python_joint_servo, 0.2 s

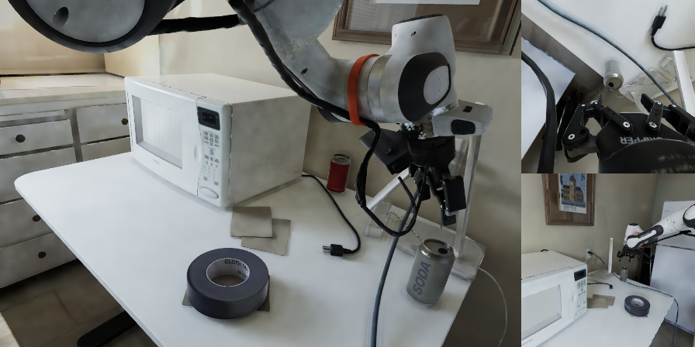R joints -55 47 35 -79 -42 136 39, 706 -404 194, 26 -24 -93, 72 70 2, 87. Camera 58 -508 479, 71 59 -39, 66 -75 7
arm.servo_j([-0.957, 0.814, 0.619, -1.385, -0.740, 2.377, 0.686])
arm.gripper.move(0.087)

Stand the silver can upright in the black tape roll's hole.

arm.servo_j([-0.934, 0.896, 0.580, -1.348, -0.749, 2.346, 0.682])
